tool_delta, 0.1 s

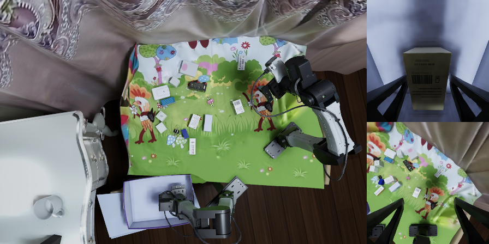R 324 962 238, -35 86 36, 72 0 69, 98. L -26 1356 -275, -8 100 -1, -10 0 100, 81. Camera 1288, 0 100 8, 100 0 0

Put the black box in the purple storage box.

R500500500 L505500489500499500501
